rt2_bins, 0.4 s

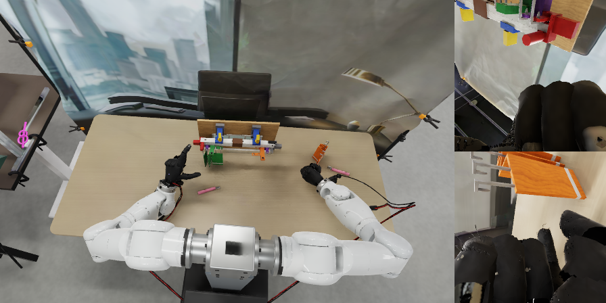R 486 -382 75, 62 -38 -69, -61 -79 -11, 21, tips -20 -137 202, -15 -161 196, -21 -125 110, -6 -125 109, 8 -117 98. L 417 182 236, 45 -90 2, 64 34 69, 92, tips -69 79 201, -51 214 202, -19 123 108, -9 124 93, 8 116 92. Camera -135 20 1262, 50 2 -86, 7 -100 2

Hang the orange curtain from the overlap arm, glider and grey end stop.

0 138 119 123 100 126 133 192 128 128 128 128 128 128 128 128 128 128 128 128 128 128 128 128 128 128 128 128 128 1 128 128 128 128 128 128 128 128 128 128 128 128 128 128 128
